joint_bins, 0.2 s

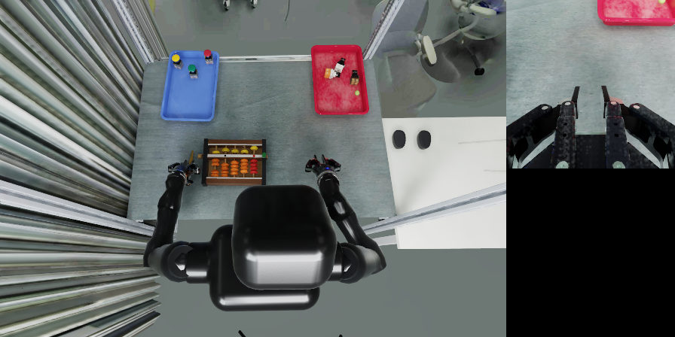R joints 0 -25 22 -117 68 30 57, 402 -233 118, 74 1 -67, 2 -100 0, 29. L joints -2 24 -11 -90 119 -3 46, 410 319 21, 63 -5 -77, -8 -100 0, 29. Camera 8 14 1247, 30 2 -96, 1 -100 -2

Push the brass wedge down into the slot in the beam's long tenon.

128 128 128 128 128 128 128 85 128 128 128 130 128 129 126 85
